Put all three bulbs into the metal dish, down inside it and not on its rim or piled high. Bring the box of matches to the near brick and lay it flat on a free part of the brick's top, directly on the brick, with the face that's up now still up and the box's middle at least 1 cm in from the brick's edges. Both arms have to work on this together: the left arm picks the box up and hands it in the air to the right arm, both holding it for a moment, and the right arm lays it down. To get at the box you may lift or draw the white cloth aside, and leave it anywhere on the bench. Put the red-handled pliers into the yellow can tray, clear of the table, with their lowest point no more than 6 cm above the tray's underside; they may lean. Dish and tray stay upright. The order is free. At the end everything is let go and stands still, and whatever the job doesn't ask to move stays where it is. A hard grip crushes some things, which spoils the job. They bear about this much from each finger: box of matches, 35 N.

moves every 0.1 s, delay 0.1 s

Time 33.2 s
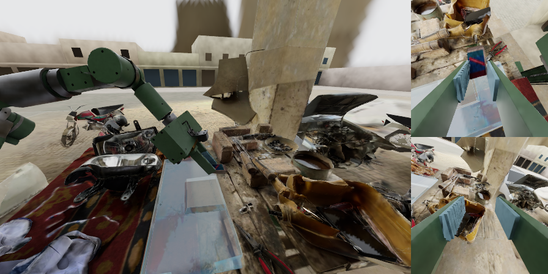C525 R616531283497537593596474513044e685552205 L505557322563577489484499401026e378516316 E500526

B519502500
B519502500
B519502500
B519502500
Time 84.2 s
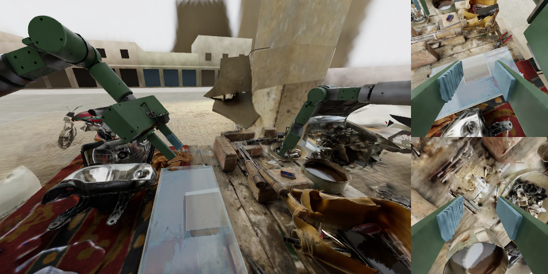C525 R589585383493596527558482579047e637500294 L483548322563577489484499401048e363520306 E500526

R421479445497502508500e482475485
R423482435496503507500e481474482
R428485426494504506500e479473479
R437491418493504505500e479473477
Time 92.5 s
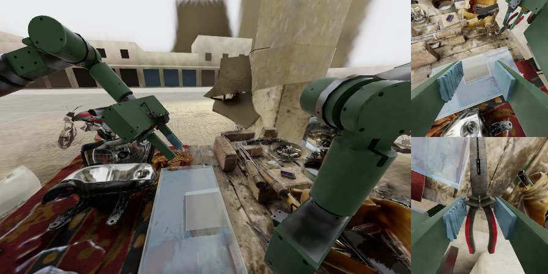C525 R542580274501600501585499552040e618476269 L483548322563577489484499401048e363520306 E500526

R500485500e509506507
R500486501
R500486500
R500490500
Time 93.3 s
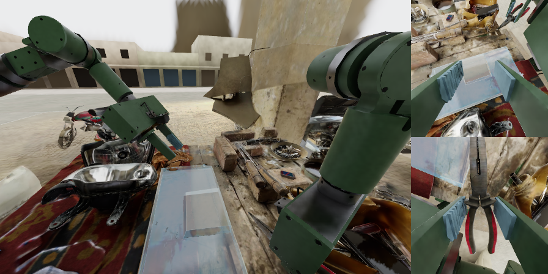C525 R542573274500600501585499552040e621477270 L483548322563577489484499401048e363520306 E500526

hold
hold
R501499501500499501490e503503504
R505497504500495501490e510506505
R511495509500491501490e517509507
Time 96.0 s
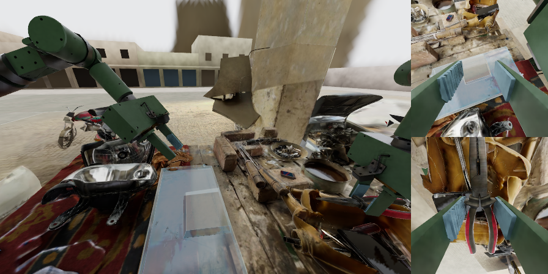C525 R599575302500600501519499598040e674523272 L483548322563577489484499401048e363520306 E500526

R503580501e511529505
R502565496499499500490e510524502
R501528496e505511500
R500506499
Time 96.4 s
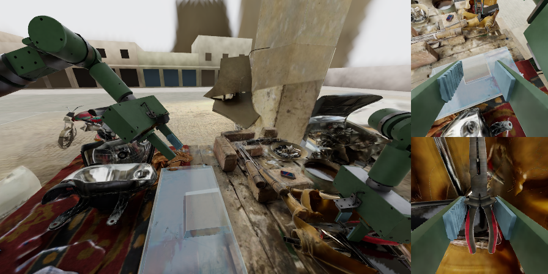C525 R600599302501600500519500598040e677530273 L483548322563577489484499401048e363520306 E500526

hold
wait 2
R500500500500500500516
R500500500500500500516
R500500500500500500512
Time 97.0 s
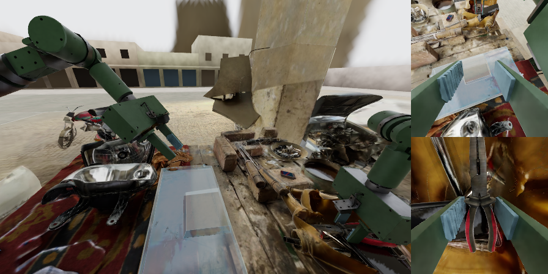C525 R600599302501600500519500598056e677530273 L483548322563577489484499401048e363520306 E500526

hold
hold
hold
hold
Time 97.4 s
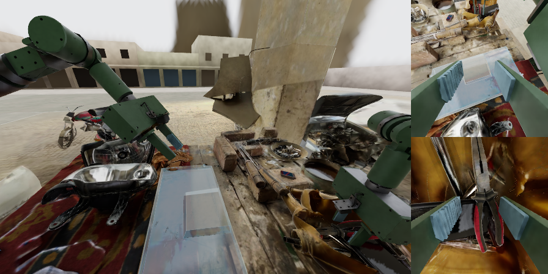C525 R600599302501600500519500598056e676528272 L483548322563577489484499401048e363520306 E500526

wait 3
R500483503e497491498
R501446505e492471491
R500418501e487457484
R498430497e488464484
R499468497e494483492
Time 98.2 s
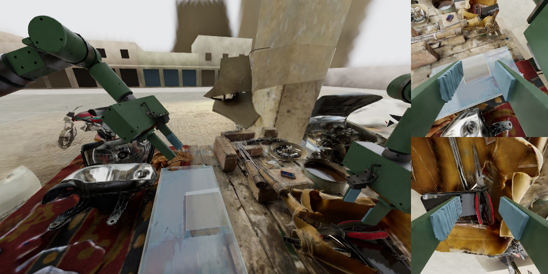C525 R600573302500600501519499598055e674519269 L483548322563577489484499401048e363520306 E500526

R500494499
hold
hold
hold
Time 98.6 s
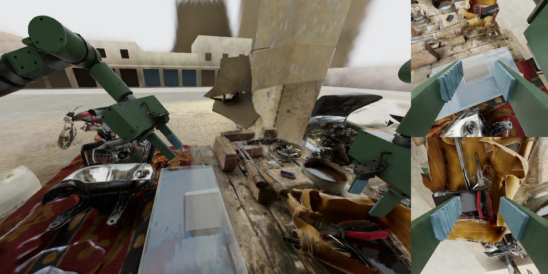C525 R599571302500600501519499598056e673516267 L483548322563577489484499401048e363520306 E500526

hold
hold
hold
hold
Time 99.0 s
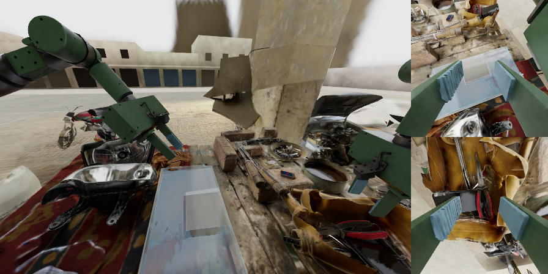C525 R599571302500600501519499598055e673516267 L483548322563577489484499401048e363520306 E500526

hold
hold
hold
hold
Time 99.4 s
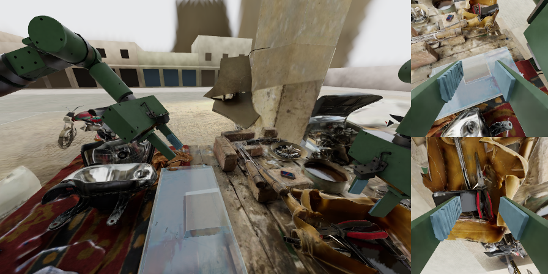C525 R600571302500600501519499598055e673516267 L483548322563577489484499401048e363520306 E500526

hold
hold
hold
hold
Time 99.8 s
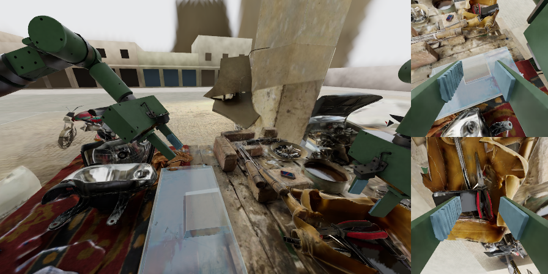C525 R600571302500600501519499598055e673516267 L483548322563577489484499401048e363520306 E500526

done
